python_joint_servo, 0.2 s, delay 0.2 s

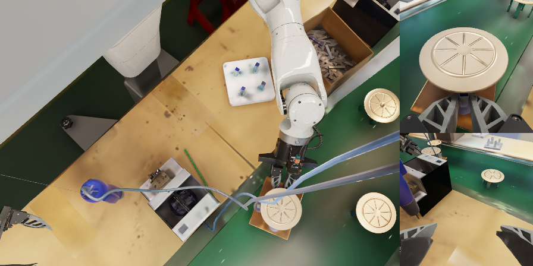R joints -148 -44 169 -101 34 27 79, 255 -498 217, 68 43 -60, 52 -85 -2, 79. L joints 36 -59 -30 -80 -44 44 -19, 569 -1 72, 44 -59 -68, -80 -60 0, 10. Camera 457 -199 968, -17 17 -97, 72 70 0
right.servo_j([-2.576, -0.771, 2.957, -1.768, 0.590, 0.479, 1.386])
right.gripper.move(0.079)
left.servo_j([0.636, -1.029, -0.528, -1.400, -0.770, 0.765, -0.326])
left.gripper.move(0.010)

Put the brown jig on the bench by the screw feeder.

left.servo_j([0.750, -0.734, -0.525, -1.802, -0.820, 0.727, -0.369])
left.gripper.move(0.000)
